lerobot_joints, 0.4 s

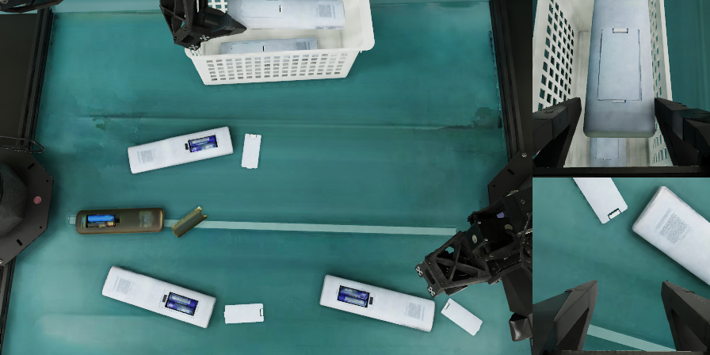R joints 19 -22 55 17 50 -106, -114 -271 81, -27 5 -96, -38 91 15, 40. L joints 45 5 21 -61 35 85, 268 53 182, 8 -79 -61, -100 -7 -4, 49. Camera -164 3 809, 26 0 -96, 1 -100 0
{"right_j1.pos": 19.0, "right_j2.pos": -21.9, "right_j3.pos": 55.1, "right_j4.pos": 17.5, "right_j5.pos": 50.2, "right_j6.pos": -105.7, "right_grip.pos": 70, "left_j1.pos": 45.3, "left_j2.pos": 4.9, "left_j3.pos": 21.1, "left_j4.pos": -61.4, "left_j5.pos": 34.9, "left_j6.pos": 85.4, "left_grip.pos": 86}

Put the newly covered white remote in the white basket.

{"right_j1.pos": 29.1, "right_j2.pos": -14.0, "right_j3.pos": 51.8, "right_j4.pos": 18.4, "right_j5.pos": 52.5, "right_j6.pos": -115.8, "right_grip.pos": 70, "left_j1.pos": 46.5, "left_j2.pos": 13.1, "left_j3.pos": 8.1, "left_j4.pos": -39.6, "left_j5.pos": 46.1, "left_j6.pos": 65.4, "left_grip.pos": 58}
